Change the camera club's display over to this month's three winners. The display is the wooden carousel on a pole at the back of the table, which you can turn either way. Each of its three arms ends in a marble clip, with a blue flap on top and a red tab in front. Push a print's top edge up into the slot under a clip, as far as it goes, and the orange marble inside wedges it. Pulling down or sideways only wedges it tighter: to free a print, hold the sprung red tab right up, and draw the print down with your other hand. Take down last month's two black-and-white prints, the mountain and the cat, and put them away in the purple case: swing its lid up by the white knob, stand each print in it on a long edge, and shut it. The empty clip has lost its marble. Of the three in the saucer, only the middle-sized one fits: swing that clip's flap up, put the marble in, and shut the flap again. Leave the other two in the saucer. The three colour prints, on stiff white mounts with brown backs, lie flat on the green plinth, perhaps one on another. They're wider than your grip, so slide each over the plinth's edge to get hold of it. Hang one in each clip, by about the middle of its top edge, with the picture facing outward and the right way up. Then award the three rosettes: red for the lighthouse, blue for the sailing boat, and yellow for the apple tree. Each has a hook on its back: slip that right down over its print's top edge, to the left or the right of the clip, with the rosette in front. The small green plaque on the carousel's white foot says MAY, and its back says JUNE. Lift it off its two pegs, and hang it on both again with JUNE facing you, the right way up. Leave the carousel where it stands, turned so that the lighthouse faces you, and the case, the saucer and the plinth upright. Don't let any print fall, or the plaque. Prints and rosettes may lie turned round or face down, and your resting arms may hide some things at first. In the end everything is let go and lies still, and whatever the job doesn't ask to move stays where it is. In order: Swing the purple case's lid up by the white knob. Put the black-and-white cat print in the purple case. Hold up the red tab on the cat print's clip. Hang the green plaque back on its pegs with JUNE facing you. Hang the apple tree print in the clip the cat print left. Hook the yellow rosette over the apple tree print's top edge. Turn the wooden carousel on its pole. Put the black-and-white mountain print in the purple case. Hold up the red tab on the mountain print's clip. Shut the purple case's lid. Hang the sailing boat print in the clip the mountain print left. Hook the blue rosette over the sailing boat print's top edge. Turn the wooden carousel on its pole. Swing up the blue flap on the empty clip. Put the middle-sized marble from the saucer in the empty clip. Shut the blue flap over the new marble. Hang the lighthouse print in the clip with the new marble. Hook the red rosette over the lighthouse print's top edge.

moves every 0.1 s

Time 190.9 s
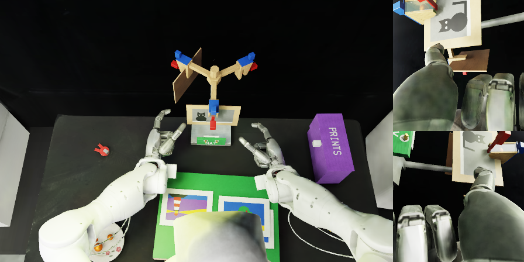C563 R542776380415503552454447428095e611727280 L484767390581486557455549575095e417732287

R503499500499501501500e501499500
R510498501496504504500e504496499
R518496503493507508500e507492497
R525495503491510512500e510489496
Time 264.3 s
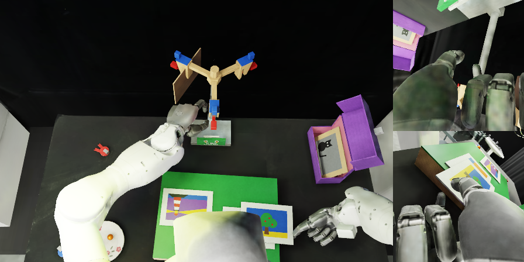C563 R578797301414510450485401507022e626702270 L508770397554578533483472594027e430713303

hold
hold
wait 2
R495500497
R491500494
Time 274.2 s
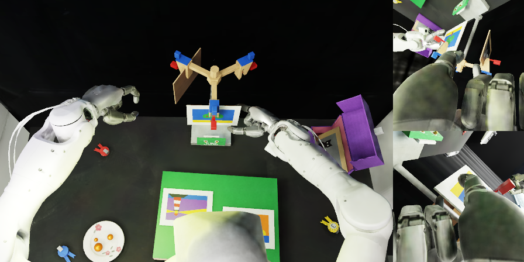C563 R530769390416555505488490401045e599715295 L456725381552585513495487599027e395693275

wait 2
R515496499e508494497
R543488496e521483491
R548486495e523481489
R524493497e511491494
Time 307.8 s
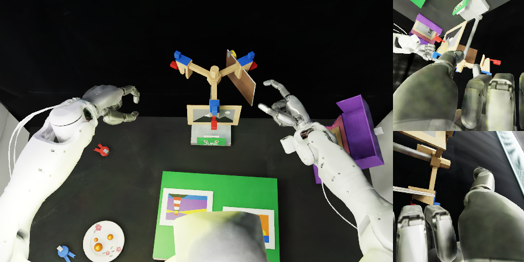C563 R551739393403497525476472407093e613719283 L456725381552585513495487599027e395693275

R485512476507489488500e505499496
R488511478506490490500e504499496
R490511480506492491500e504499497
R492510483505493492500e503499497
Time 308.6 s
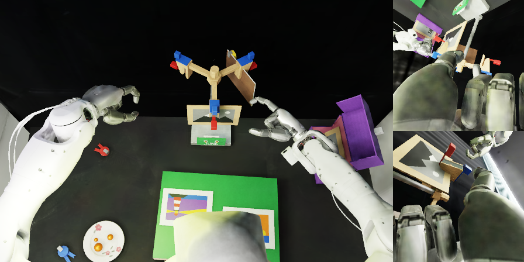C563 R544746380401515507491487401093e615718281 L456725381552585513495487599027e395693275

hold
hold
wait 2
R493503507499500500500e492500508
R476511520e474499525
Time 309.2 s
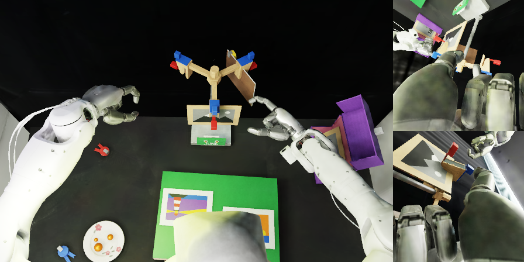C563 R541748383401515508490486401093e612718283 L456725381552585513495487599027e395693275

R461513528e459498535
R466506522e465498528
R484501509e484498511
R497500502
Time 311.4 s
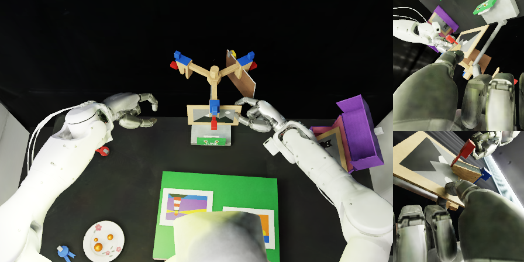C563 R531750390401515506492487401002e601717293 L472735378570571494499509600027e400700281

L559535485475503473500e520534521
L557533483474502471500e521539518
L552531483473501471500e522541513
L544526484475500473500e521540508
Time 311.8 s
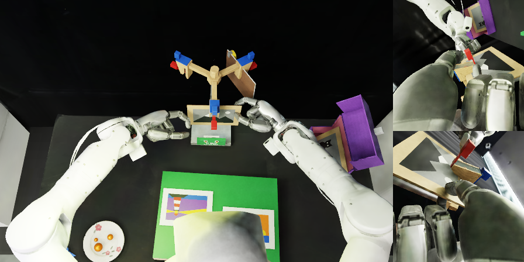C563 R531750390401516506492487401002e601717293 L495748371592528472513545589027e408715288

L535520487478499476500e518536502
L524515491483498481500e515528500
L512509495490499489500e508516499
L504504498497500496500e503506499
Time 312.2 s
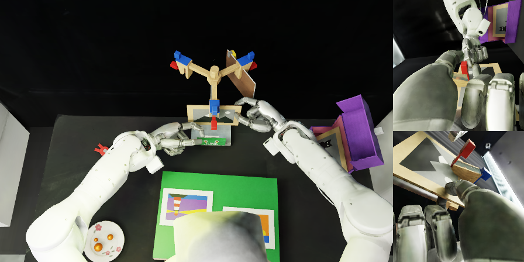C563 R531750390401516506492487401002e601717293 L503754368596500471524558578027e414726288

hold
hold
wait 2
L510499498497498493500e504508499
L525498496493494479500e513523496
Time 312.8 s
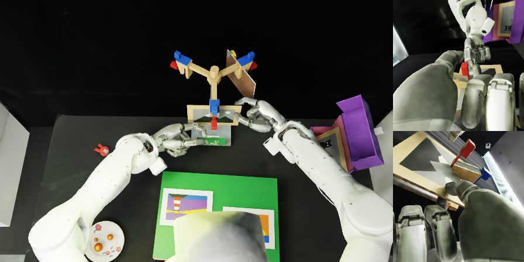C563 R531750390401516506492487401002e601717293 L506753368596489474527558577027e415728288

L525500496492492477500e516526495
L512502498495496489500e508513497
L502500500
hold
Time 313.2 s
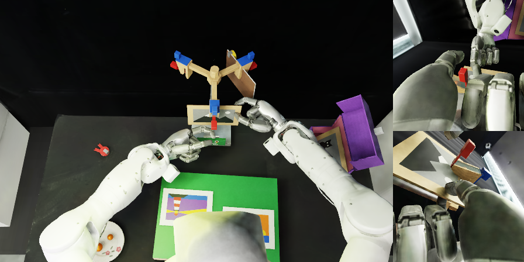C563 R531750390401516506492487401002e601717293 L511754367594474480532558575027e418734286

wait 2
L500498503497496497500
L501496507494491495500
L501498508492490495500
L501498508492490494500
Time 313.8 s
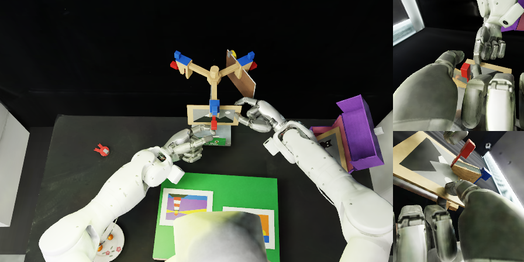C563 R531750390401516506492487401002e601717293 L511752370594465495527563573027e418736285

L501498508492490494500
L501497508493491494500
L501499505496495497500
L501494501496495497500
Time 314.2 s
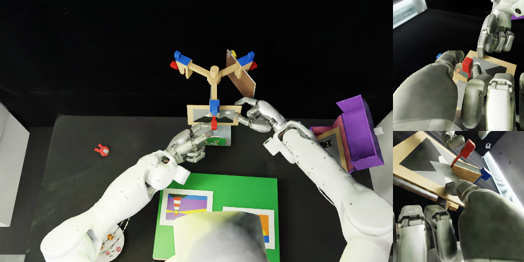C563 R531750390401516506492487401002e601717293 L512750373591459509524567570027e418738283

L500488500495492494500
L499490500495492494500
L500489500495492494500
L500487500495492494500
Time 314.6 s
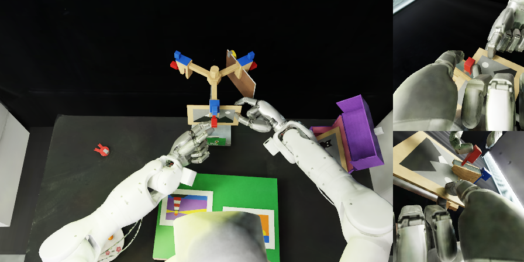C563 R531750390401516506492487401002e601717293 L512746373585453521522570568027e418740281

L500489500496493495500
L500490500499496497500
hold
hold
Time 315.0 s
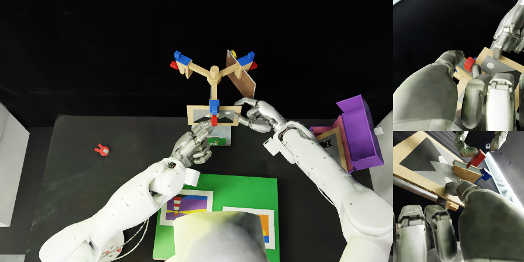C563 R531750390401516506492487401002e601717293 L512743373582450529520572567027e417741280

hold
R500506501
R500512501
R499514499
R499513499
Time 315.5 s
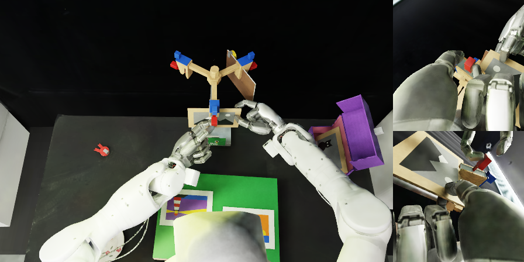C563 R531755390401516506491487401002e599720293 L512743373582450529520572567027e418741280

R499509500
R499509500e495513498 L500505499500500499500
R499511499e495515497 L500510498500499498500
R499512499 L501512498
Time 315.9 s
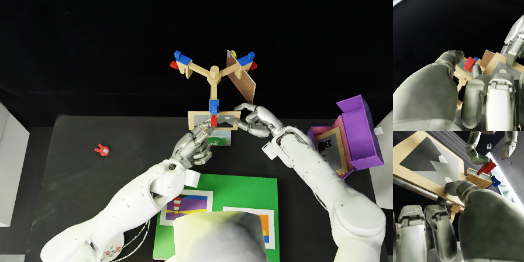C563 R531760390401516506491487401002e597724292 L512745372580448529521571567027e418742279

R499509500 L501512499500499499500
R499508500 L500511499
R499507499 L500510498499499499500
R498505499 L501508499
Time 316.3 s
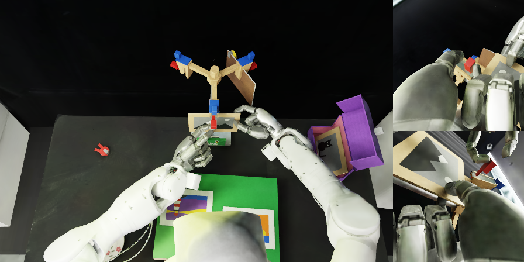C563 R531763390401516506491487401002e595726293 L512748372579447530522570568027e419743278

R499503500e497509497 L501506497500501501500
Re498509496 L500505495501502502500
L499505495501502502500
L500504496
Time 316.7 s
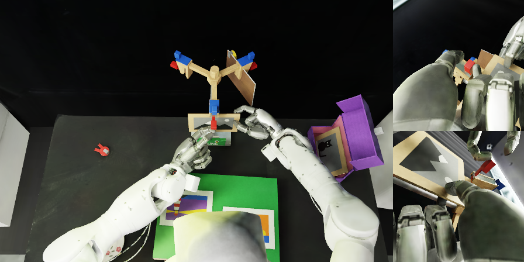C563 R531763390401516506492487401002e595728292 L512749370580447528522570568027e419743278

L500504496501501501500
L500505496501501502500
L499505497501501502500
R499501500 L499504497
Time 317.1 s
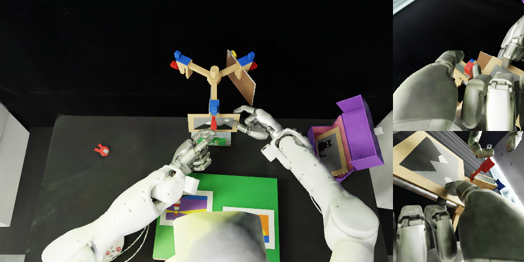C563 R531763390401516506492487401002e595728292 L512750368581448525523568569027e418743278

Re499507497 L500504497500501501500
Re499508496 L500504497500502501500
L500504497
L500505497500501502500
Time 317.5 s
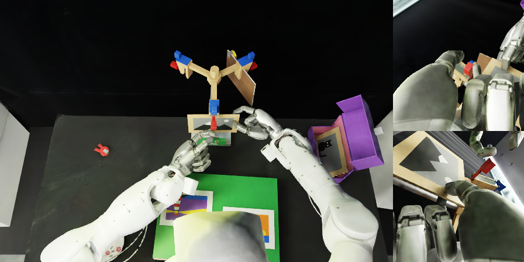C563 R531764390401516506492487401002e595730291 L512751367582448523524568569027e417743277

L500505497
L500504497501501502500
L500504497
L499504498500501501500
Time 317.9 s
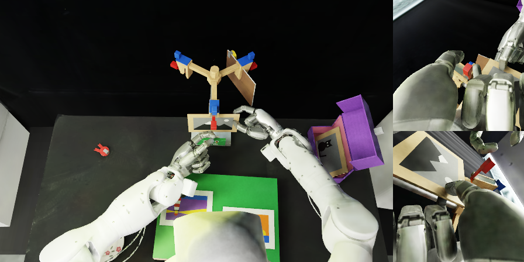C563 R531764390401516506492487401002e594730291 L512751366583449521524567570027e417743277

L499504498
Re499506497 L500503499
Re499506497 L500503499
L500503500
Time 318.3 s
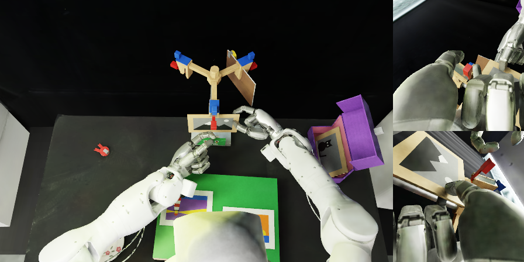C563 R531764390401516506492487401002e594731290 L512751366583449520524567570027e417742277

L500503500
L500503500
L500502500
hold
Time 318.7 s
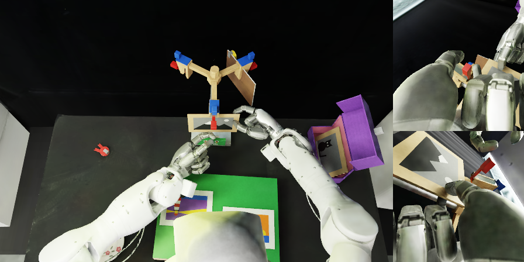C563 R531764390401516506492487401002e594732290 L512752366584449521524568570027e417742277

hold
hold
R502502498e502503497
R507506493500502501500e508508491
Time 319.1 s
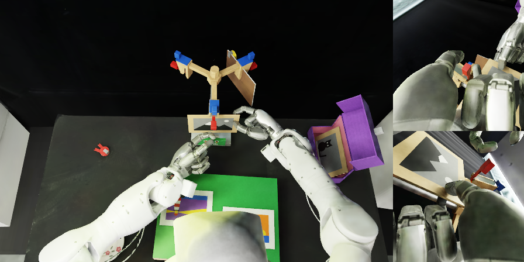C563 R531764389401515507491487401002e596733288 L512752366584449521524568570027e417742277

R514510488500504501500e516512482
R523510485500507500500e522516473
R532505483502509498500e527516465
R541498482505510495500e530513460
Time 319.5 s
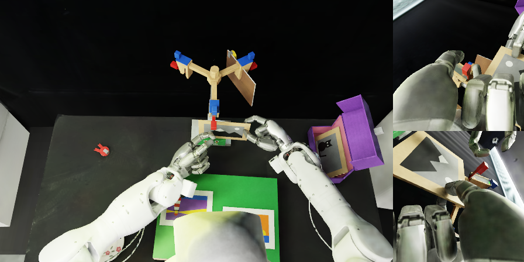C563 R542767382403517517481490402002e605739276 L512752366584449521524568570027e417742277

R548490483507512493500e530509457
R552481484509513491500e529504456
R550474483510512489500e527498458
R544470484511510488500e523494463
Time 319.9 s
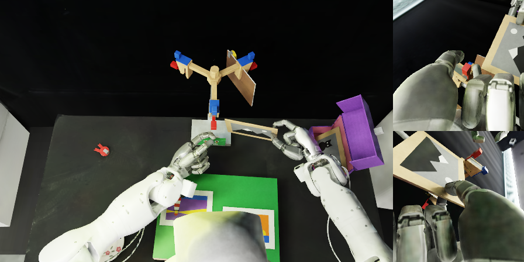C563 R563757375411526537464508407002e617740259 L512752366584449521524568570027e417742277

R535471486510508488500e519491470
R524476489508506490500e514491478
R514485493505504494500e508494487
R505494497501502498500e503498494
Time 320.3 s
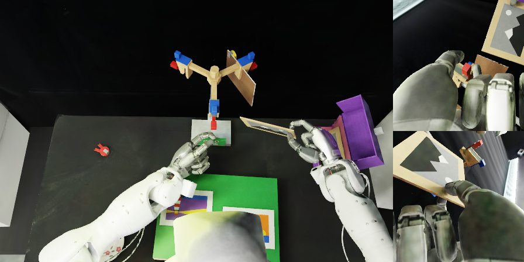C563 R571748371418532546459521412002e622737250 L512752366584450521524568570027e417742277

hold
hold
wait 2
R501501502501502500500e498503500
R501504507502507501500e491512499
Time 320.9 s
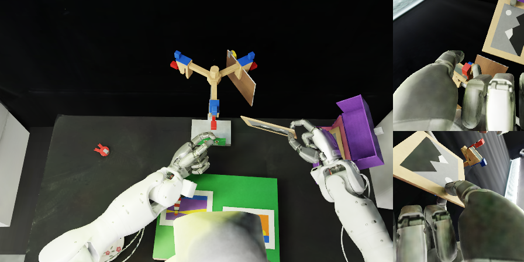C563 R572749372419532550456522413002e620739250 L512752366584450521524568570027e417742277

R504507513503515503500e483524497
R511510514503522505500e474532493
R521512511503528508500e467536488
R533516504502534511500e461537483
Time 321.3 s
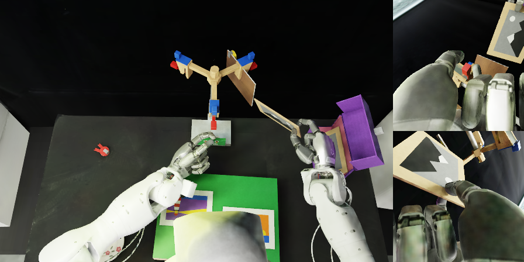C563 R580753377441523578425521437002e609752246 L512752366584450521524568570027e417742277

R545521493501537513500e457535478
R552525480500537514500e456530475
R553529469499535514500e458523474
R548529464499531512500e462517476
